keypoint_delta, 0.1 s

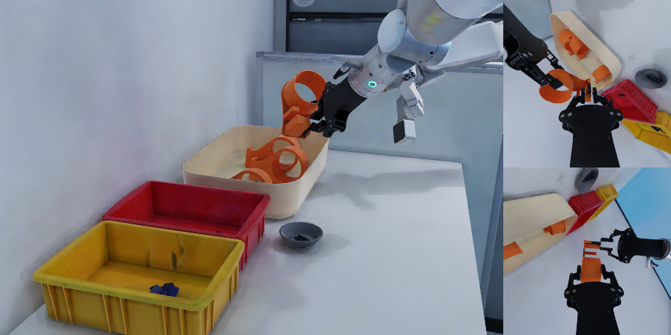R 141 233 1011, -85 19 -49, 31 -56 -77, 50. L 121 254 931, -41 65 64, 1 71 -71, 18. Camera 453, 0 35 94, 100 0 0

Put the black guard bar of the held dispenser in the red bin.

R500500500513477469487523531 L495510510502498502502504496
